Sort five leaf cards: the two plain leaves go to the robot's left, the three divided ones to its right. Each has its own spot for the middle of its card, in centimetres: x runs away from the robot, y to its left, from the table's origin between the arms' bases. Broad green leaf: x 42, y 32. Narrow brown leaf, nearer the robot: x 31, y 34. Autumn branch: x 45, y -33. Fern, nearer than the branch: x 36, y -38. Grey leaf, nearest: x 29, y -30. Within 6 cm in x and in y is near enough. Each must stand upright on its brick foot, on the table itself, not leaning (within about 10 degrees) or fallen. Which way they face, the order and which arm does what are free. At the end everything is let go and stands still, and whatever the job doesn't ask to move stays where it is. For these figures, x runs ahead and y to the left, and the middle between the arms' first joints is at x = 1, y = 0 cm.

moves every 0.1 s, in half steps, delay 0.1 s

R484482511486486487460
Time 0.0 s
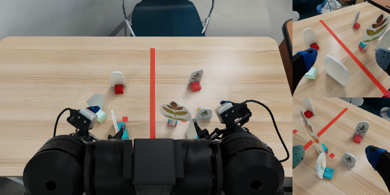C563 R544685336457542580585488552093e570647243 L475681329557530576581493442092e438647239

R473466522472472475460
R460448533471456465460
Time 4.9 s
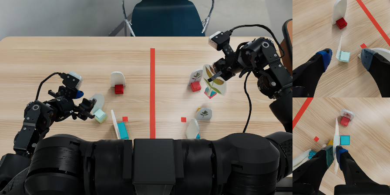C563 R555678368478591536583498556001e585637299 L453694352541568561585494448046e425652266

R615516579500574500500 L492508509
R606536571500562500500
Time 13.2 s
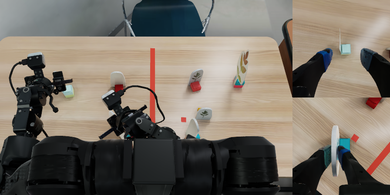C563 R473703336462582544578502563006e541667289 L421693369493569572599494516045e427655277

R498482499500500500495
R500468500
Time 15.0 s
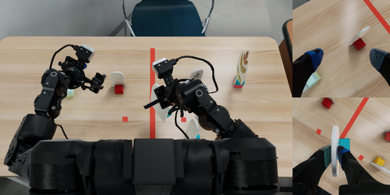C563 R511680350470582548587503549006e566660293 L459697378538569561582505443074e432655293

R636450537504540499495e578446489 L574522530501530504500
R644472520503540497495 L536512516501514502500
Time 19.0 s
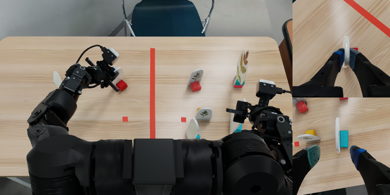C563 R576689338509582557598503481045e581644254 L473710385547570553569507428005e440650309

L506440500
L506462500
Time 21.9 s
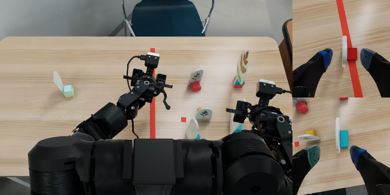C563 R576689338509581557598503481045e581644254 L502712383508569572598508482045e465660305

hold
hold
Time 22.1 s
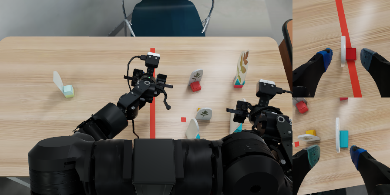C563 R576689338509581557598503481045e581644254 L503712383508569572598507482045e465660305

hold
L502472487500510500500
L503444474500518500500
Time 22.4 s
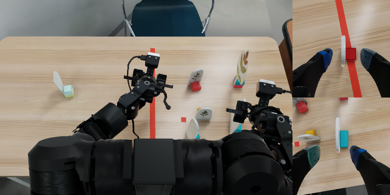C563 R576689338509581557598503481045e581644254 L503711382509570571598507481045e464660305

L518424441501538498538
L537424406499554496538
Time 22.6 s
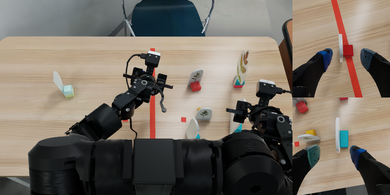C563 R576689338509581557598503481045e581644254 L504705379515570569596506473051e458660304

L560438384499568496524
L572448385501572496505
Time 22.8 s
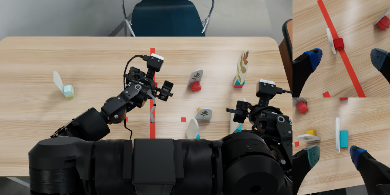C563 R576689338509581557598503481045e581644254 L508698369529571565589505454079e451660301

L578460381497572497500e475500485
L576464382497572497500e489500493
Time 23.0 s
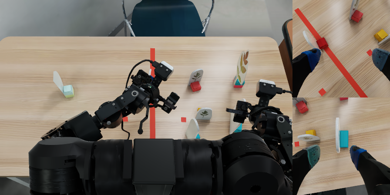C563 R576689338509581557598503481045e581644254 L516694357546570555574504433081e447660300

L580478391497564497500
L581494399498556499500
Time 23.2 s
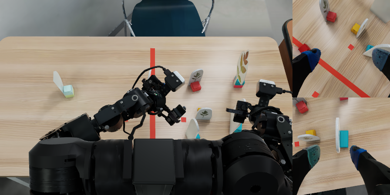C563 R576689338509581557598503481045e581644254 L524691346558570541556502417081e446660299

L572506425498538499500
L556508450499524498500
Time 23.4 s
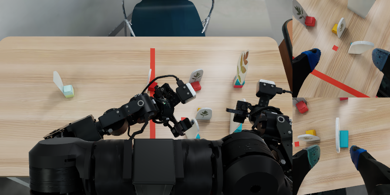C563 R576689338509581557598503481045e581644254 L532691336565570529540500408081e449661300

L527510478500510500500
L508504493
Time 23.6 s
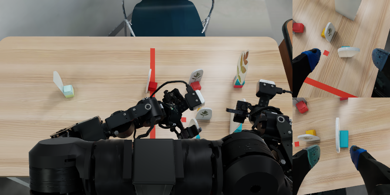C563 R576689338509581557598503481045e581644254 L537692332567570524534499406081e451661300

hold
hold
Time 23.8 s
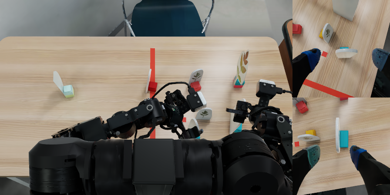C563 R576689338509581557598503481045e581644254 L538692331567570523534499406081e452661300

hold
L512530505
L523560508
L516572504
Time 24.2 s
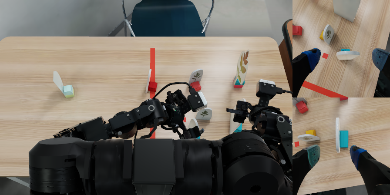C563 R576689338509581557598503481045e581644254 L540695333568569524534500406081e453662300

L504570499
L499542496499500502460e512512478
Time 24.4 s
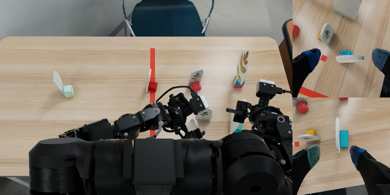C563 R576689338509581557598503481045e581644254 L541702333568569524533500406081e455663300

L499516496499500502460e509510481
L501500498498498501460
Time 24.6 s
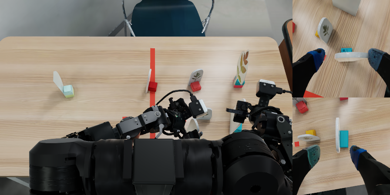C563 R576689338509581557598503481045e581644254 L541706333567570524533501406058e456663298

L499500502500500500460
L500484500500500500460
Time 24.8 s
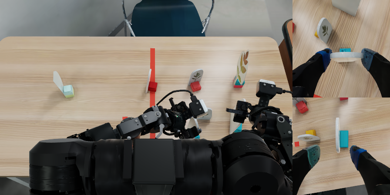C563 R576689338509581557598503481045e581644254 L541706333567570524533501406046e457664297

L498468501500500500460
L501448502501500498460
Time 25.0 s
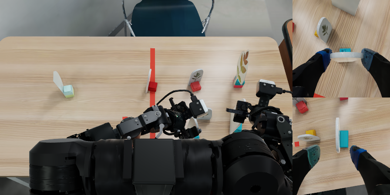C563 R576689338509581557598503481045e581644254 L541704332567571523532500405046e457664297

L501438502
L498458507
